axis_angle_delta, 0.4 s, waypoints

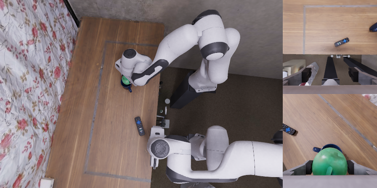R 540 -166 164, 12 16 -98, 78 -63 -1, 65. L 330 256 311, 1 0 -100, 0 -100 0, 78. Camera 402 221 1252, 2 -25 -97, -100 -9 0

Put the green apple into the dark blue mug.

right position: 0.7 0.3 -3.3; rotation: 0.06 -0.52 0.85 1.0; gripper: 6.1
